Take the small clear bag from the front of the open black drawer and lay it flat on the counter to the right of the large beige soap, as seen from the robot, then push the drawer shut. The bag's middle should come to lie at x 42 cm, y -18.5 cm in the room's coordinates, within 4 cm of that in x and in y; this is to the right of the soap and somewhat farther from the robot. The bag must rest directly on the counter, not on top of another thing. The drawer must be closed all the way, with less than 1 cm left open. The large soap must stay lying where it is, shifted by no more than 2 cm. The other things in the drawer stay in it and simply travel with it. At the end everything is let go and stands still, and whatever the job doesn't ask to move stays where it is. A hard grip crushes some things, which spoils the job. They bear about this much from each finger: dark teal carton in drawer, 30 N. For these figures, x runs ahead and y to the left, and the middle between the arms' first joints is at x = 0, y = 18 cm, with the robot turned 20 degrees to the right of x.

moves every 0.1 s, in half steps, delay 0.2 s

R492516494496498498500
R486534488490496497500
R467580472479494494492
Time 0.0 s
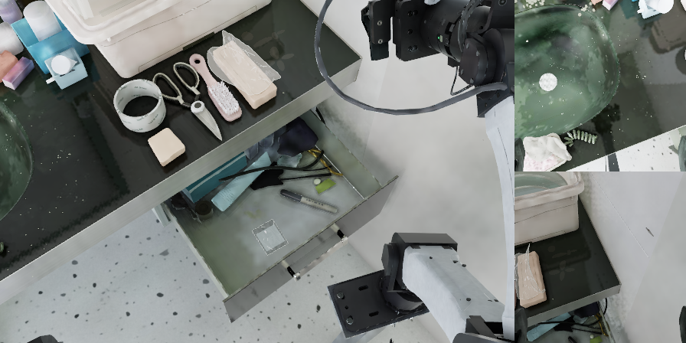C563 R543615365478556580596499527098 L403616325484587547596503528098

R455612461469492491492
R449636449463492488490
R453644451464496486494
R455650452465498484493
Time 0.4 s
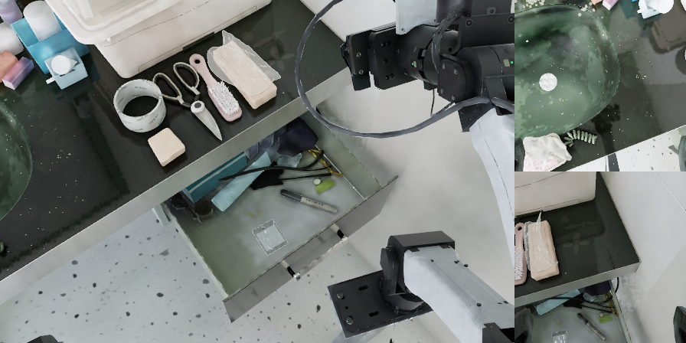C563 R534632359473569567593501536087 L403616325484587547596503528098

R457648456466500483495
R459646461470500485493
R458650463470502485500
R460658464468502484495
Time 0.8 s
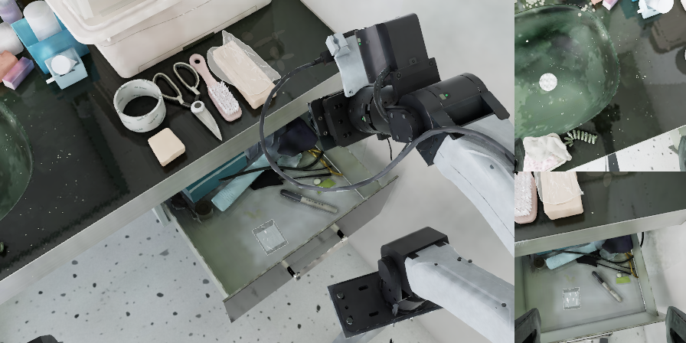C563 R524657350475583550590501544078 L403616325484587547596503528098

R462660465471502483500
R464660466472500484500
R467660463472500484500
R472660468475500483500
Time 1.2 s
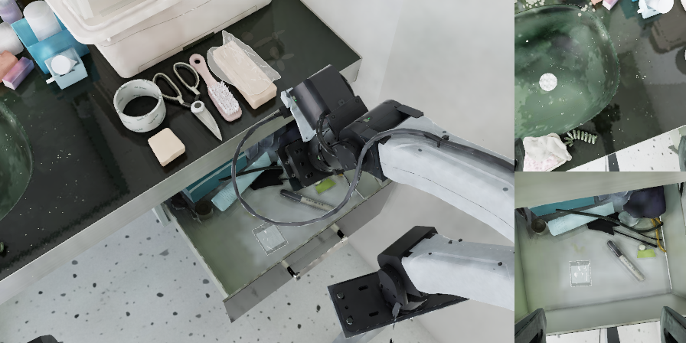C563 R515685344481592533588501548074 L403616325484587547596503528098

R473664468475500483500
R477664475475500483495
R480666478477500484495
R477656493481500488500
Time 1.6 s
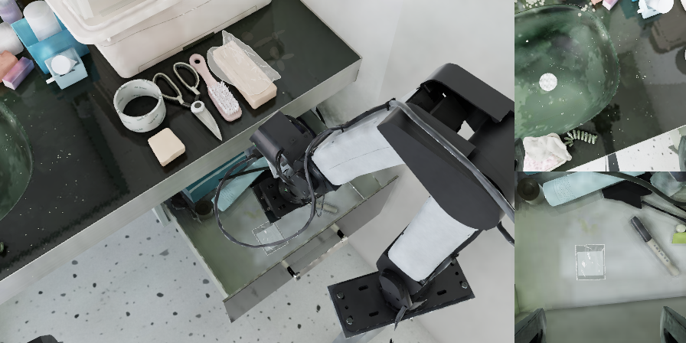C563 R509713340488597520587500550071 L403616325484587547596503528098

R464644509487500495500
R469608511490500497500
R476576508494500499500
R478536507
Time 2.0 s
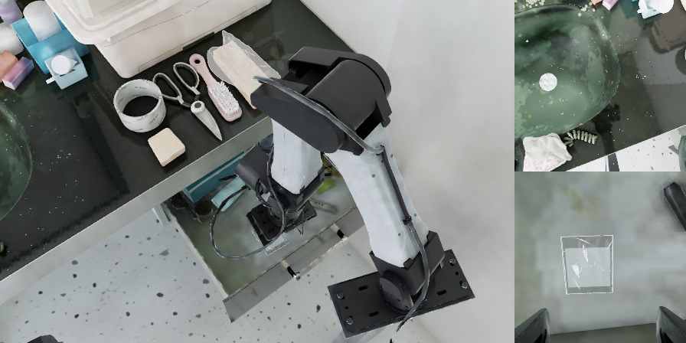C563 R508739339497599510587497550069 L403616325484587547596503528098

R479516505
R483506503
R485506503
R486506502
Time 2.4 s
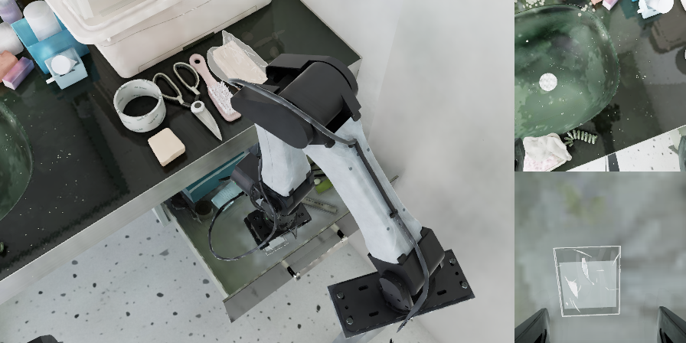C563 R507743340497599510587497550069 L403616325484587547596503528098

R486506502
R491504500
R494502499
hold
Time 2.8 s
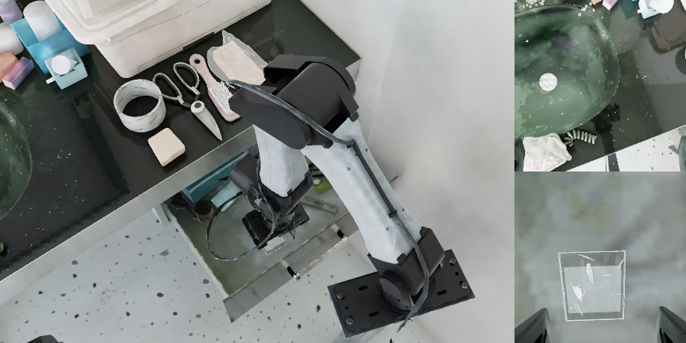C563 R505744340496599510586498550069 L403616325484587547596503528098

hold
hold
hold
hold
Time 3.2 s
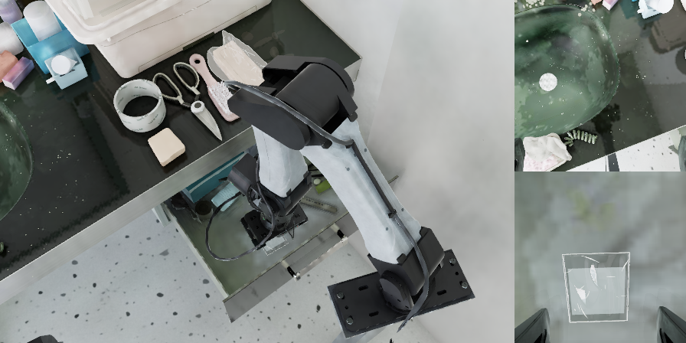C563 R505744340496599510587499550069 L403616325484587547596503528098

R500514496496498498500
R498528490493496496500
R499538488493496496500
R500540491495496497500
R501530494
R501522498
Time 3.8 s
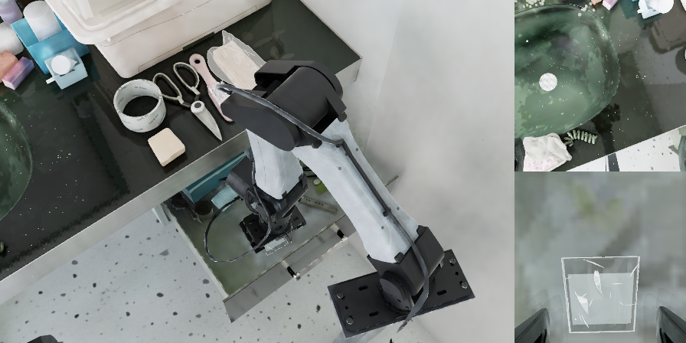C563 R504749339497600507586499551069 L403616325484587547596503528098

R501512498
R500508500
R503504499
R501504498
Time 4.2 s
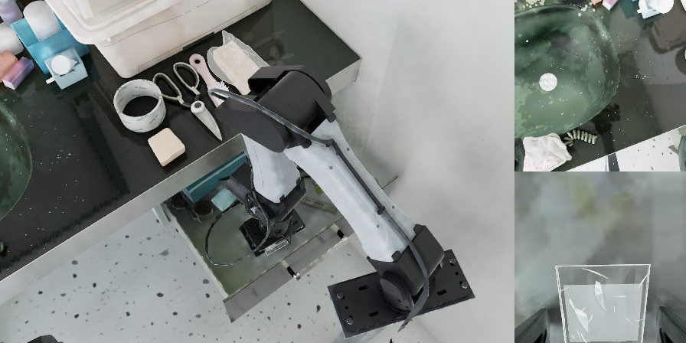C563 R504752339497600506586499551069 L403616325484587547596503528098

hold
hold
R503504499500498500495
R503504499500498500495
R503502499500498500494
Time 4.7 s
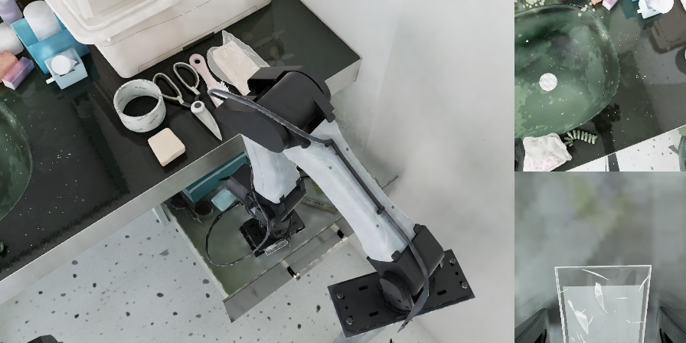C563 R504753339497600506586500551068 L403616325484587547596503528098

R504502500501498498494
R505502498499498497494
R505502498499498497494
R505502498499500497494
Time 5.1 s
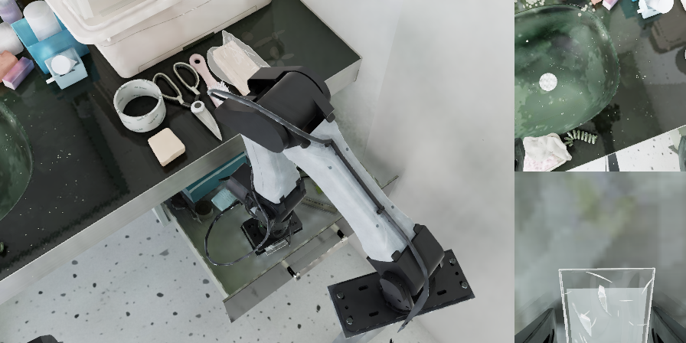C563 R504753339496600506586500551058 L403616325484587547596503528098

R506502496499500497494
R506502496499500497494
R506498496499500497494
R506498496499500497495
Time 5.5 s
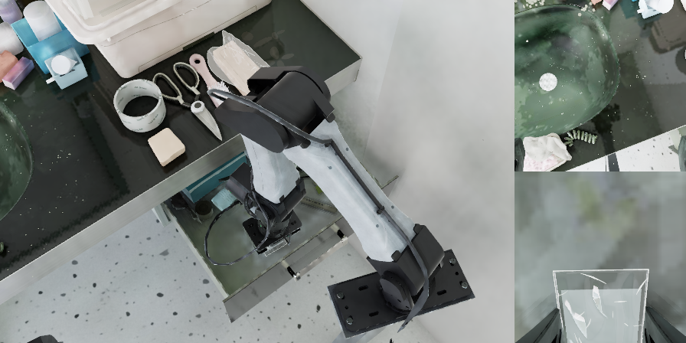C563 R504753339496600506586500551052 L403616325484587547596503528098

R506498496499500497495
R506498496499500497507
R506498496
R506498496
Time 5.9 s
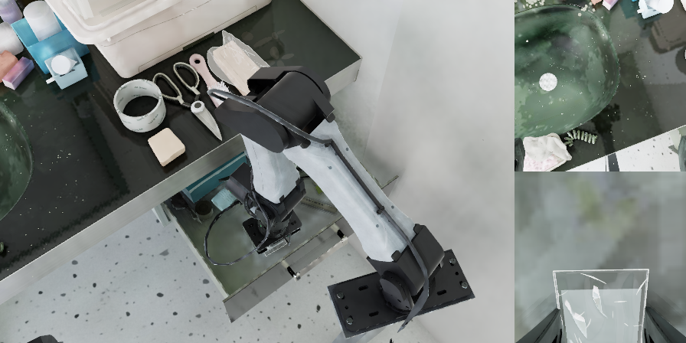C563 R504753339496600506586500551051 L403616325484587547596503528098

R504498497
R503480499
R503460499
R504410506505498503500
R494364520511498510500
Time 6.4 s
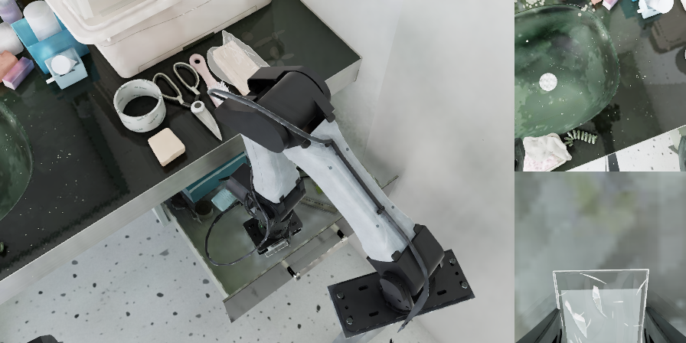C563 R505752338498600504586499551051 L403616325484587547596503528098

R499334529519496516500
R511328531524496519500
R535332532528496519500
R548336538530496520500
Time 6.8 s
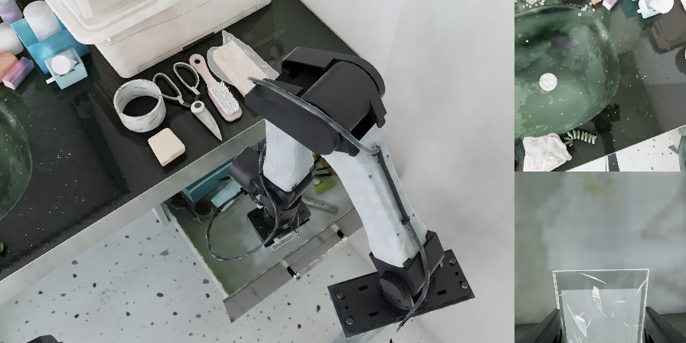C563 R508727337495600507585500553051 L403616325484587547596503528098

R556342553535496520500
R557346565536494521500
R553354577535490520500
R547356585534486522500
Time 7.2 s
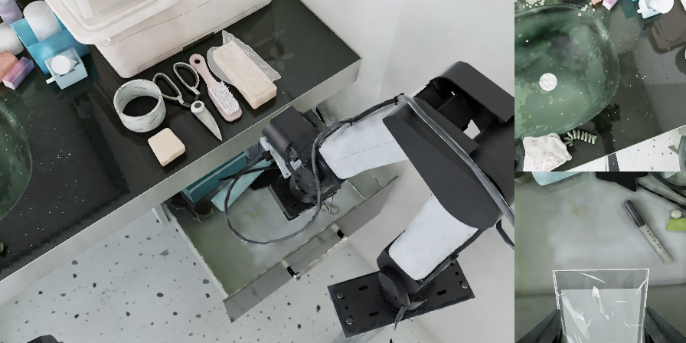C563 R518700343487597522586500552051 L403616325484587547596503528098

R530352608534484522500
R520346623536482523500
R508356634532482521500
R500366640530482520500
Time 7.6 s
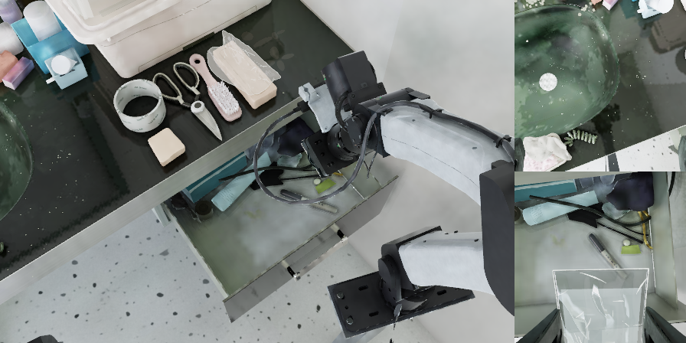C563 R527679357479592534586500552051 L403616325484587547596503528098

R477392646523484516500
R459408650520488514500
R434440651514492512500
R419464650511496510500
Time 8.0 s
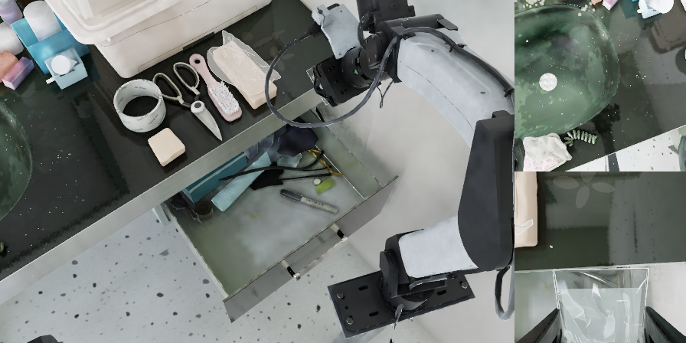C563 R527664378472586543583500556051 L403616325484587547596503528098

R408502640507498508500
R408526632505500507500
R436540598504504505500
R460542569507506504500
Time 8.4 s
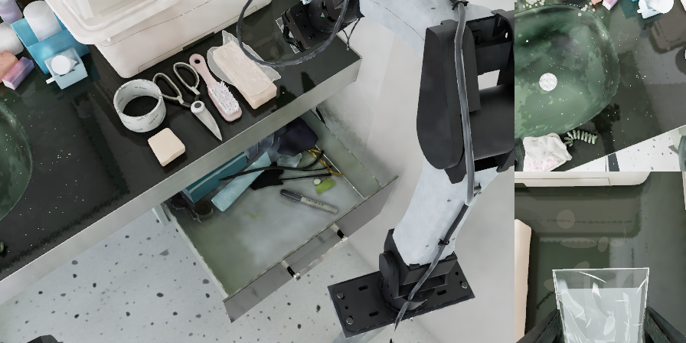C563 R514663401467584543580501560051 L403616325484587547596503528098

R481528546507506504500
R488516537507506504500
R492512529507506504500
R492508525507504504500
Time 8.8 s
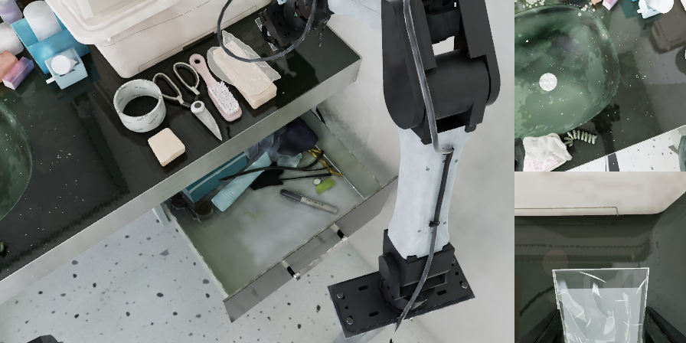C563 R507674410467584542580502560051 L403616325484587547596503528098

R494506517505504503500
R496508512
R498506508499504502521
R499506506499502502521
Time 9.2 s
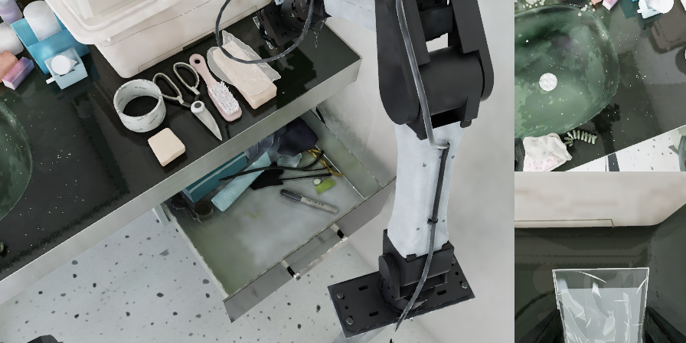C563 R506675413466582546581500559051 L403616325484587547596503528098

R498502508499502502512
R498496508
R498494508
R498492508
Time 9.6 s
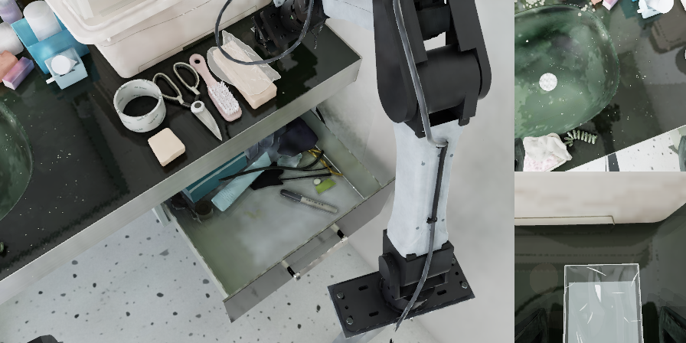C563 R506676413467583544581501559072 L403616325484587547596503528098

R500492509
R498492508
R498492508
R499494506
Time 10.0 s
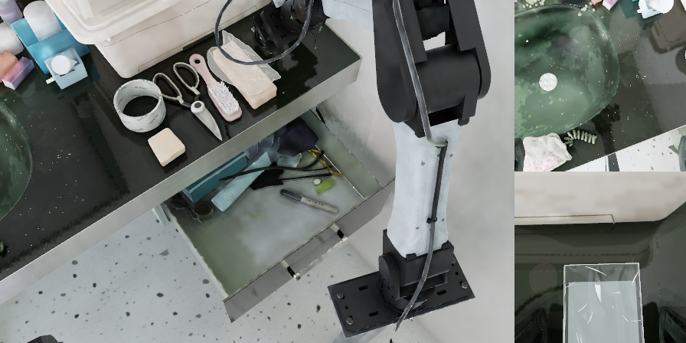C563 R506677413467583544581501559072 L403616325484587547596503528098

R500496504
R501498503
hold
R504480497
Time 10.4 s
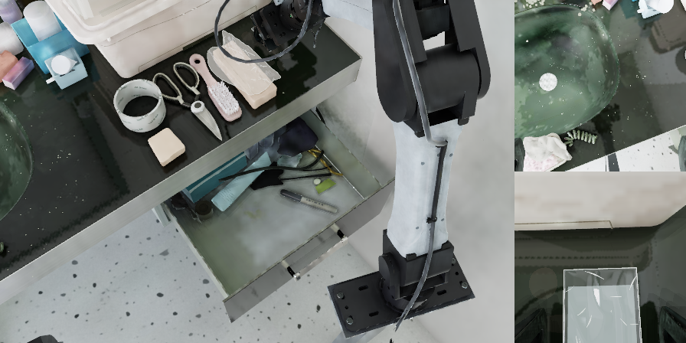C563 R506676414466583545581501558072 L403616325484587547596503528098

R509462491
R523420469
R536374451
R545344422513500502500
R553342401515500501500
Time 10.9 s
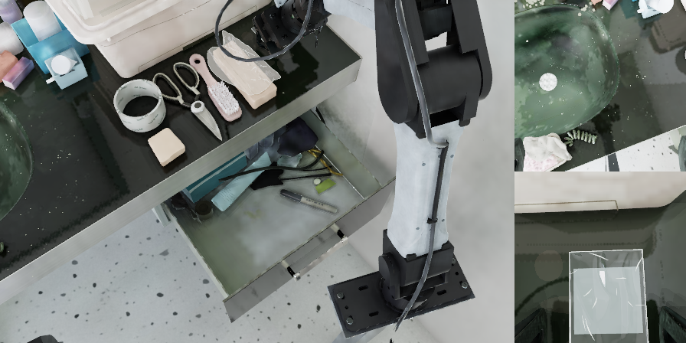C563 R507674409468586539581503558072 L403616325484587547596503528098

R547402364505500498500
R538466338493498492500
R517520327484498487495
R498536324484498487495
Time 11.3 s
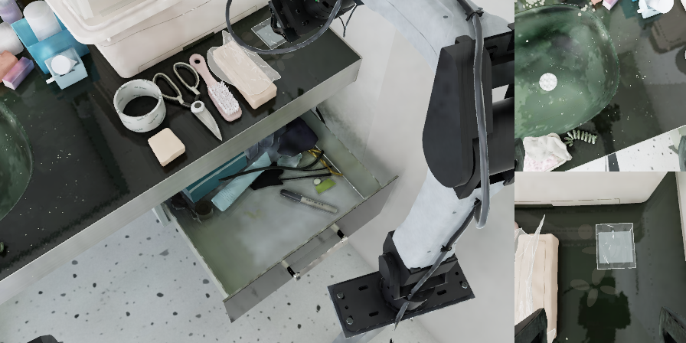C563 R515650389468584543582502558072 L403616325484587547596503528098

R486546326484502487494
R485552331485506486494
R485564340485510486494
R488574343483512485494
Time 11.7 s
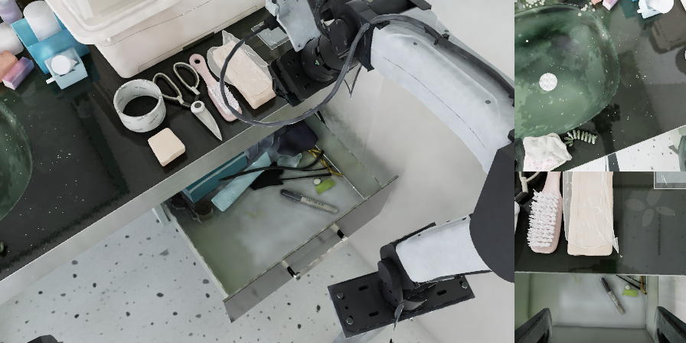C563 R510655360472590534578501562064 L403616325484587547596503528098

R489586351481514484494
R490594358481518484494
R493608368482520482494
R494618376482522482494
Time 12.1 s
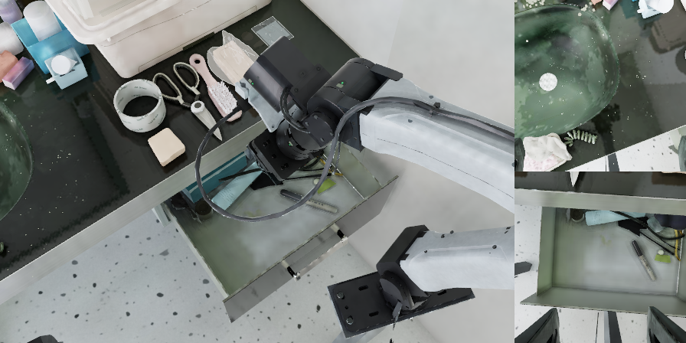C563 R504665336477594525576501565056 L403616325484587547596503528098

R496632390484522483494
R499640396484522483494
R509650412486520484494
R517658423490518484494
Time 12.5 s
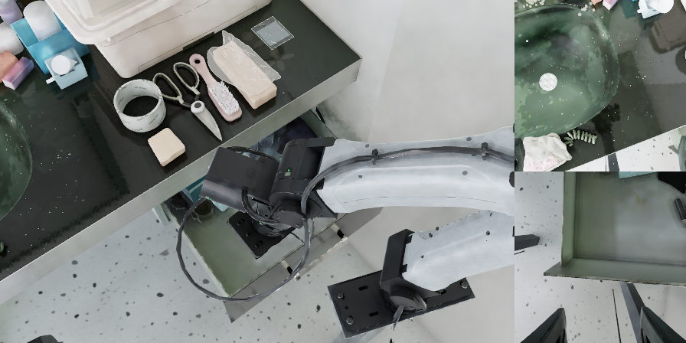C563 R497684314485598515576502565047 L403616325484587547596503528098

R533664445496514487494
R543664464501512489494
R547636491508510493494
R546606508514508494494
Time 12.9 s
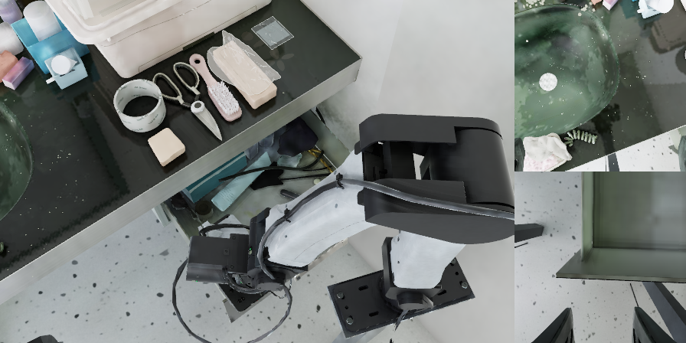C563 R492714301486598511579505561037 L403616325484587547596503528098

R529570531521506499494
R515550546525504504494
R500532565531504509494
R485520582538502513494
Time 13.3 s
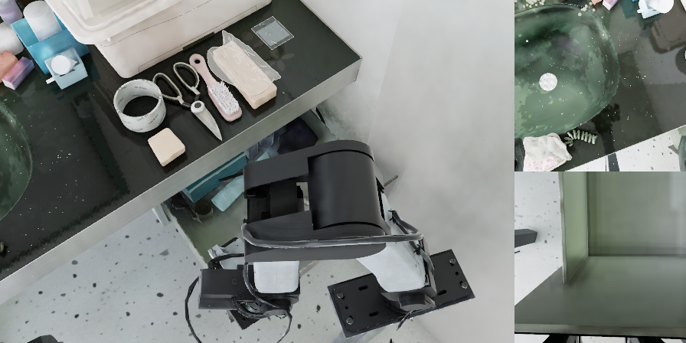C563 R493728301484598515581504559029 L403616325484587547596503528098

R471516604546502515494
R463516616552502517494
R452514624558502518494
R443506633562504520494
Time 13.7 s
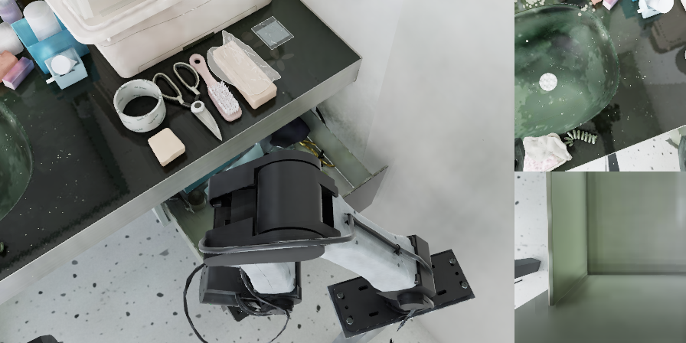C563 R488735309473593526581507558020 L403616325484587547596503528098

R441500634560504519494
R443496633556504518495
R446496627552504513495
R447496621545504509495
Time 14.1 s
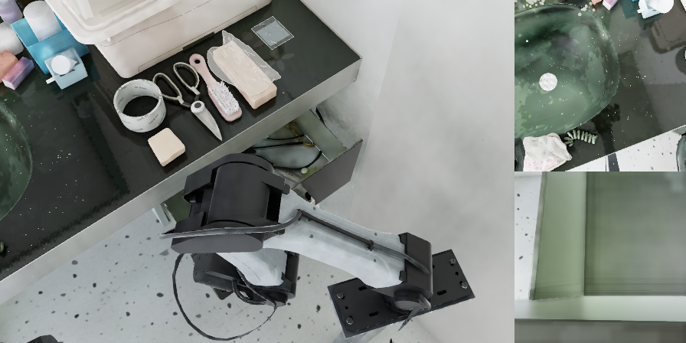C563 R475739327457576549580508559010 L403616325484587547596503528098

R451494614538502506495
R450490607531502505500
R463488586524502501500
R477488567518502500500
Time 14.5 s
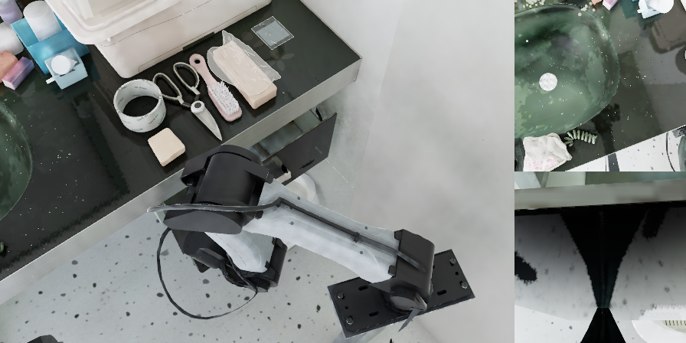C563 R465741342452564560580504559000 L403616325484587547596503528098

R489490548513502497500
R494492538510500498500
R499492529507502499500
R503492524
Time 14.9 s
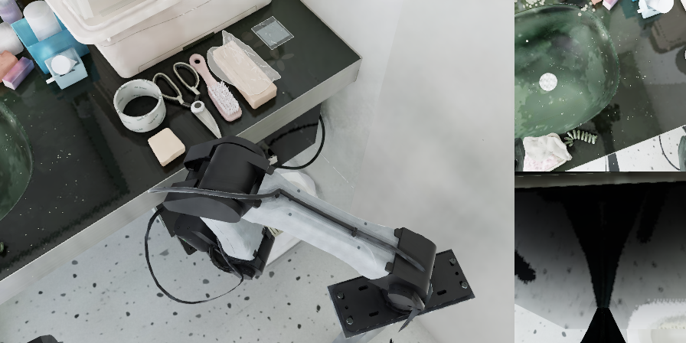C563 R459741351451558565580501559000 L403616325484587547596503528098

R505492521
R505492521
R505492521
R505492521
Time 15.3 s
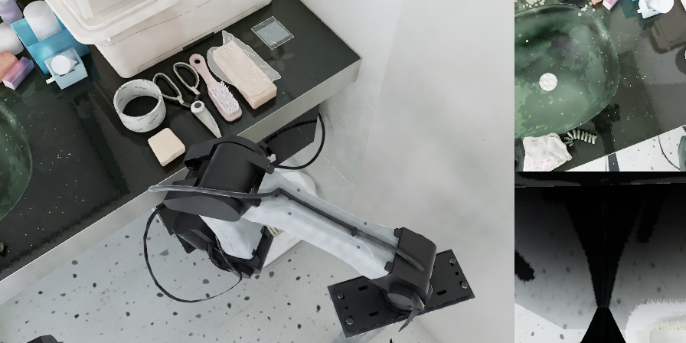C563 R459741351451557565580501560000 L403616325484587547596503528098

R505490521
R506490519
R504490518
R504490518
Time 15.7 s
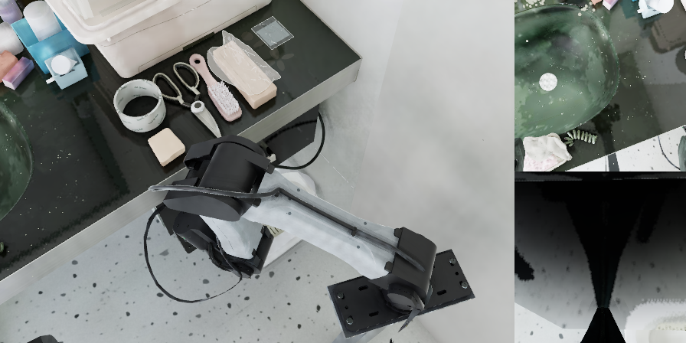C563 R459741351451558565580500560000 L403616325484587547596503528098

R504490518
R504490518
R504490518
R515490506501504498500
R524488492499504497500
R549486458494504495540
R570486424488504489540
R562482424488504492540
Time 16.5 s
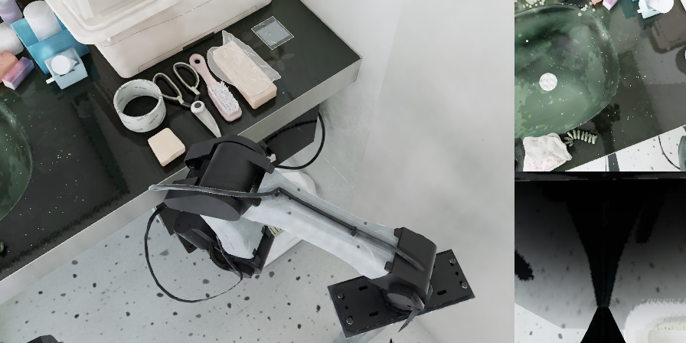C563 R462741351452559565580499560018 L403616325484587547596503528098

R538476434490502497540
R521478464495504502540
R514478480497504501529
R509482487500502500514
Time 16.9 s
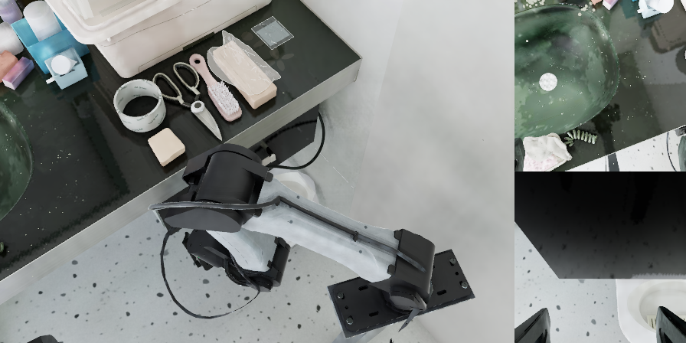C563 R470741341455564562581499559084 L403616325484587547596503528098

R508484488500500500505
R506484488
R506484488
R503486490
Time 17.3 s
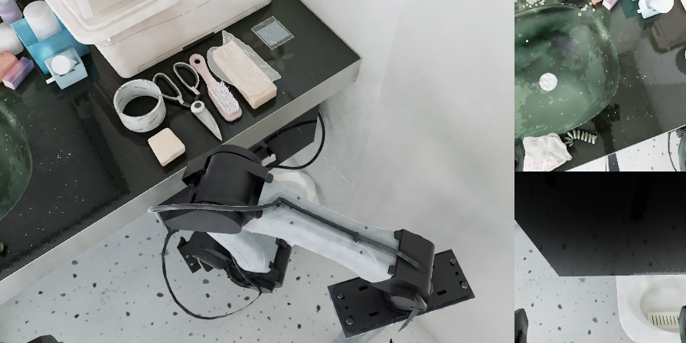C563 R471740341456564562581500558098 L403616325484587547596503528098

R500490496
R503496499
R503500499
hold
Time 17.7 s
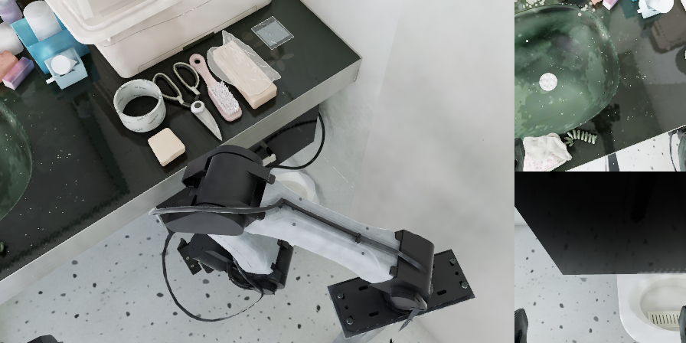C563 R470738340455564562581500559098 L403616325484587547596503528098

hold
hold
hold
hold
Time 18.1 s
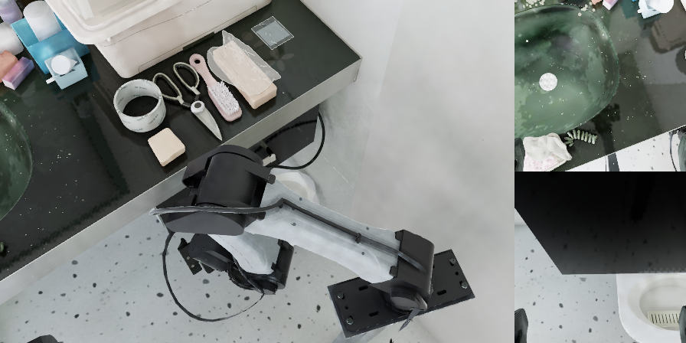C563 R471738340455564562581500558098 L403616325484587547596503528098

hold
hold
hold
hold
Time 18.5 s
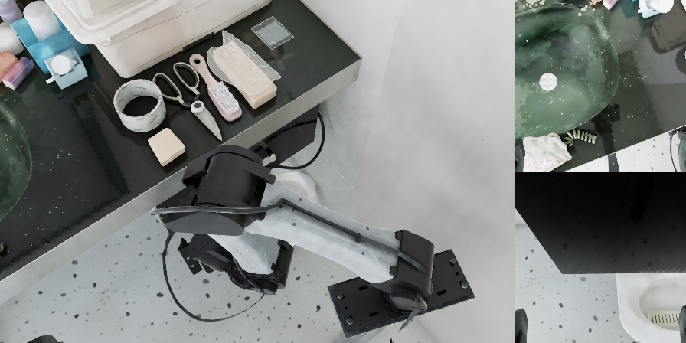C563 R471738339455564562581500559098 L403616325484587547596503528098

hold
hold
hold
hold
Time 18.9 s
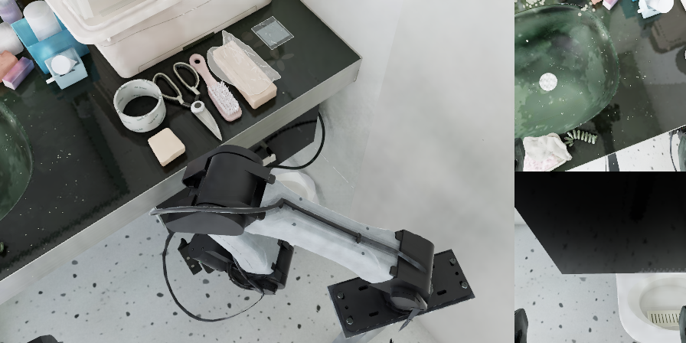C563 R471738339455564562581500559098 L403616325484587547596503528098

done
